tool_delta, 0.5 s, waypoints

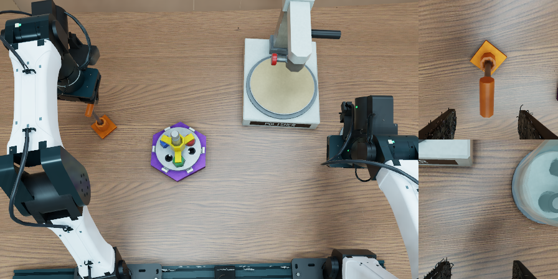R 304 779 246, 3 95 31, 100 -2 -3, 42. L -276 733 357, 1 100 2, 99 0 -14, 44. Camera 903, 1 94 33, 100 -1 0

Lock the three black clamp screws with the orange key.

R500500500500500500500 L499499509499497499499
